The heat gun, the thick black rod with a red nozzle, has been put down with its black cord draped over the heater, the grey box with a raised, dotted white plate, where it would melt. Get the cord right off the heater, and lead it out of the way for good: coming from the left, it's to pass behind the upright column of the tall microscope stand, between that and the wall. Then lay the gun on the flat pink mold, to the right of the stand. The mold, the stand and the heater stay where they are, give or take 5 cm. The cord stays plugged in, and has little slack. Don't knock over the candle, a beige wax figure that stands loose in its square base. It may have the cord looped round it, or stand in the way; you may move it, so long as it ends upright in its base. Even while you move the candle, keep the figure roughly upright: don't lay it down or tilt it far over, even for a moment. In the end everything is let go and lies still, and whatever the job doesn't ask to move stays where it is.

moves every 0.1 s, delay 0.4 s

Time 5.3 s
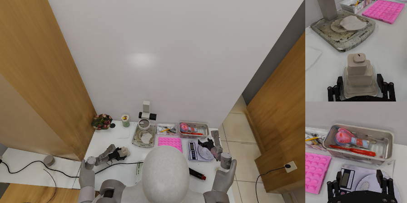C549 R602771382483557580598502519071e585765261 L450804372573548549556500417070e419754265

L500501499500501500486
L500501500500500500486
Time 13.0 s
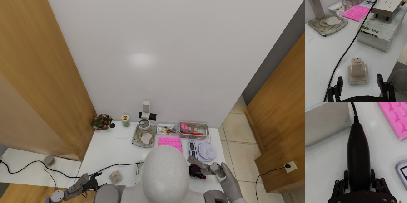C549 R571803338449582525545501590044e624736244 L426778317573547550556500417070e410708225

hold
hold
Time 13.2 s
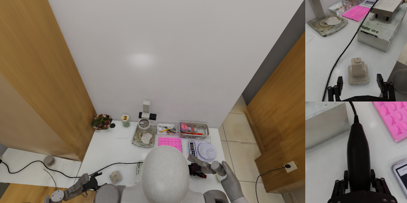C549 R572800339449582525544500590044e624736245 L426778317573547550556500417070e410708225

hold
R493487505503500503490
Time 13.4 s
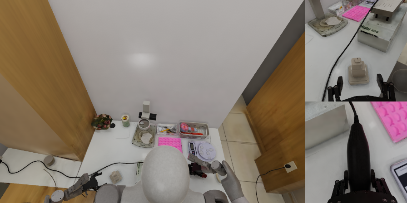C549 R572800339449582525544500590044e624735245 L426778317573547550556500417070e410708225

R485476510505501506490
R476462515508502510490
R470452519509503513490
R469448521510503513490
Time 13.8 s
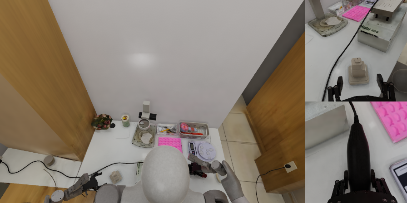C549 R571798340448581526544499590044e624736245 L426778317573547550556500417070e410708225

R469447522511503513490
R468448525512503512490
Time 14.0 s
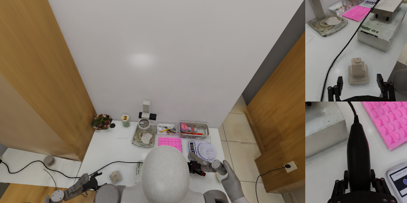C549 R566791343443576531545498589044e623737244 L426778317573547550556500417070e410708225

R468449528511503510490
R467451532510502507490
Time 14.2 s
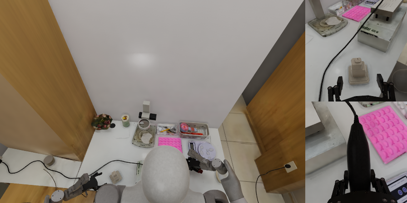C549 R562783346438570535547497588044e621739244 L426778317573547550556500417070e410708225

R467452535511502504490
R466453539511501501490
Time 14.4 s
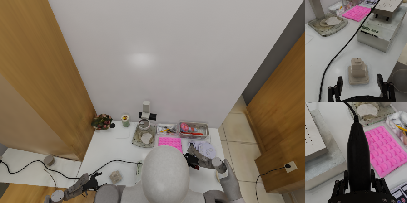C549 R554770351432559543550494586044e617744246 L426778317573547550556500417070e410708225

R466455542510501499490
R467456546510501496490
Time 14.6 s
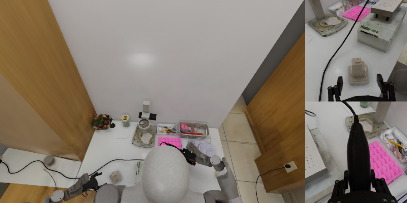C549 R549763356431555547552492585044e616747250 L426778317573547550556500417070e410708225

R467458547509501495490
R467457547510501495490
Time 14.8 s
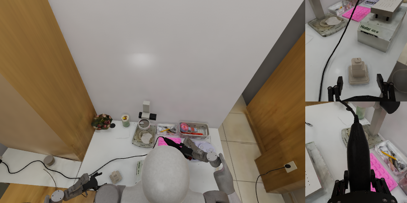C549 R541753364431550552553487584044e613751261 L426778317573547550556500417070e410708225

R467457547510501495490
R467457547509500494490
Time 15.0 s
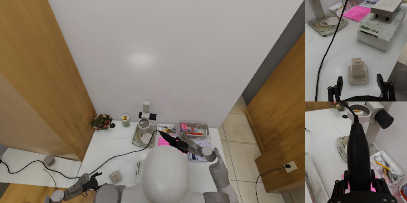C549 R535746373433549556554480582044e611752274 L426778317573547550556500417070e410708225

R468457547509500493490
R475458549510501488490
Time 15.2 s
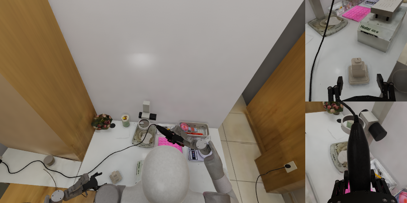C549 R529739382436549559554474580044e608751288 L426778317573547550556500417070e410708225

R480460551511502483490
R490464549511502479490
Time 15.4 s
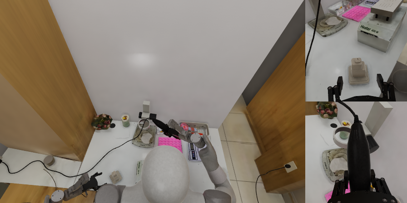C549 R524734389438548561553469579044e605748298 L426778317573547550556500417070e410708225

R496468544510502477490
R502471542509503476490
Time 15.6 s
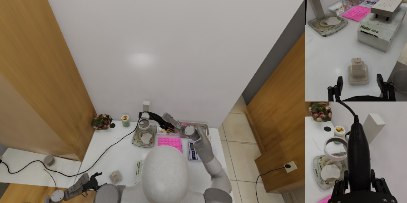C549 R517725401443550565550459576044e600739313 L426778317573547550556500417070e410708225

R503471540509503476490
R508476531507503477490
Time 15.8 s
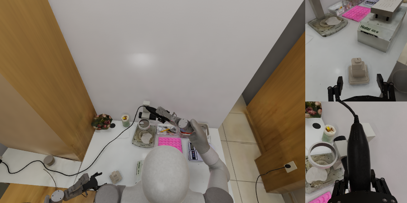C549 R515720411451553569544447572044e598729323 L426778317573547550556500417070e410708225

R512481522504503478490
R519490514502503480490
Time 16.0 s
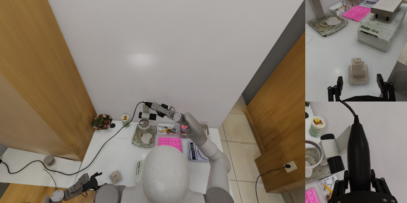C549 R516716420462557573535436569044e596717330 L426778317573547550556500417070e410708225

R523495508501503483490
R523511504500502490490
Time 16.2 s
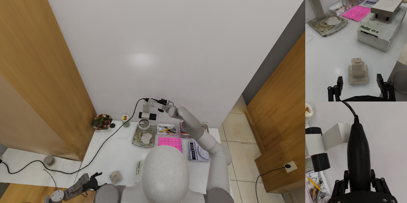C549 R517712426474560576525429565044e593706333 L426778317573546550556500417070e410708225

R522521502501501497490
R515537500497503505490
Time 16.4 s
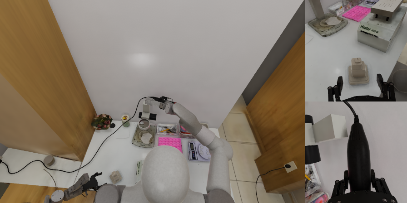C549 R521711429484563576515425565044e592698335 L426778317573546550556500417070e410708225

R510545499494504510490
R505541498494503509490
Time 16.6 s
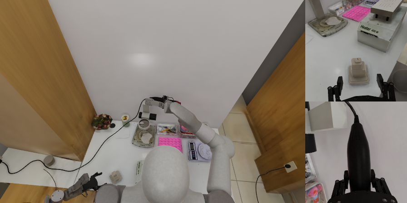C549 R525712429490564576510424565044e593696335 L426778317573546550556500417070e410708225

R504534497495503507490
R502518498497502503490
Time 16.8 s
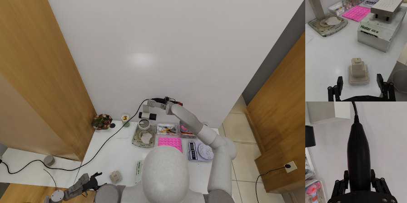C549 R528718429489564576513425565044e595700334 L426778317573546550556500417070e410708225

R501508499
R501502500
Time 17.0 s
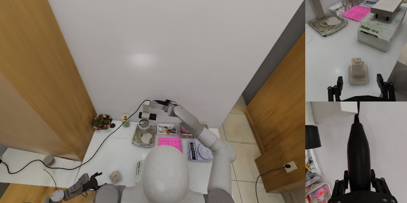C549 R529726429486566573520429568044e596706332 L426778317573546550556500417070e410708225

R501502501
R500503501
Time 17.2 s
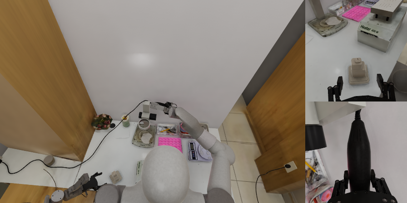C549 R529730428485568572523431569044e597709332 L426778317573546550556500417070e410708225

R500503500
R500502500
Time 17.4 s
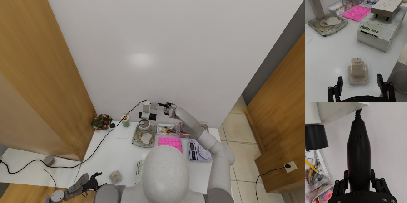C549 R529730428485568572523431569044e597710332 L426778317573546550556500417070e410708225

hold
hold
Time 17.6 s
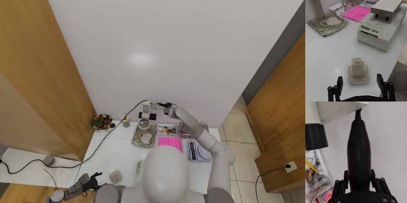C549 R529730428486568572523431569044e597710332 L426778317573546550556500417070e410708225

R501509499498501503490
R503516499495502506490
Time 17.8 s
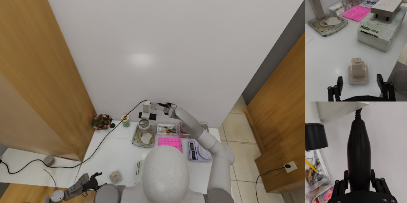C549 R529730428486568572523431569044e597710332 L426778317573546550556500417070e410708225

R505522498493502508490
R506523498494503508490
R506524498493503508490
R506524498493503508490
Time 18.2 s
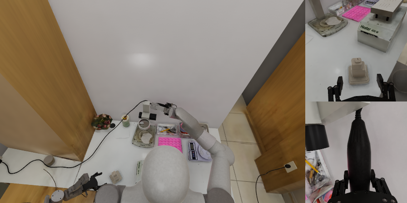C549 R529733428484569570526434571044e597712331 L426778317573546550556500417070e410708225

R505519499495502507490
R504516499496502506490
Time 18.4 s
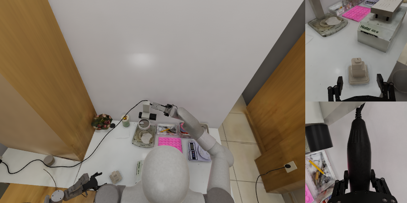C549 R530737428481571568531439573044e597715330 L426778317573546550556500417070e410708225

R503507500498501504490
R502501501
